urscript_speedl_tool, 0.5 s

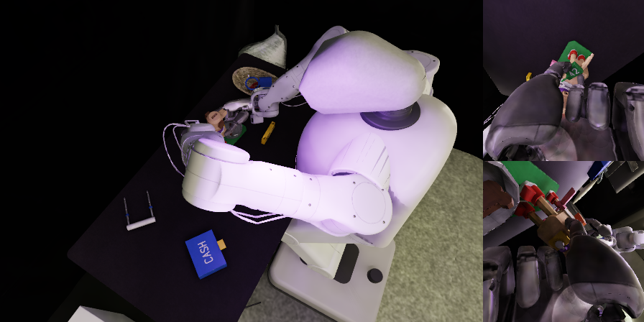R -79 955 709, -53 50 -69, 80 1 -60, 55, tips -54 -63 202, -53 -132 202, -25 -77 96, -5 -81 91, 14 -87 80. L -144 898 573, -4 100 -3, -63 0 78, 23, tips -41 80 195, -42 113 195, -22 72 103, -2 75 100, 16 82 87. Camera 1045, 0 86 51, 100 0 0

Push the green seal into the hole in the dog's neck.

speedl(in_tool([0.000, 0.000, 0.000, 0.00, 0.00, 0.00]), a=5) # right
rq_move(148) # right
set_thumb([0.000, 0.000, 0.000]) # right
set_index([0.000, 0.000, 0.000]) # right
set_middle([0.000, 0.000, 0.000]) # right
set_ring([0.000, 0.000, 0.000]) # right
set_little([0.000, 0.000, 0.000]) # right
speedl(in_tool([-0.030, 0.051, -0.008, 0.02, 0.00, -0.45]), a=5) # left
rq_move(231) # left
set_thumb([0.000, 0.000, 0.000]) # left
set_index([0.000, 0.000, 0.000]) # left
set_middle([0.000, 0.000, 0.000]) # left
set_ring([0.000, 0.000, 0.000]) # left
set_little([0.000, 0.000, 0.000]) # left
